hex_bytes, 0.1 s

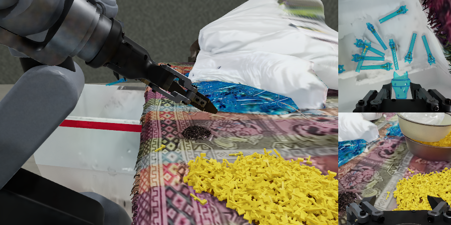R 50 149 421, 75 57 34, 43 -2 -90, 90. L -210 299 1156, 16 99 4, 92 -13 -37, 32. Camera 301, 0 37 93, 100 0 0

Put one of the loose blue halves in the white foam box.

80080080080080080000087379D95184E8257F5FFF
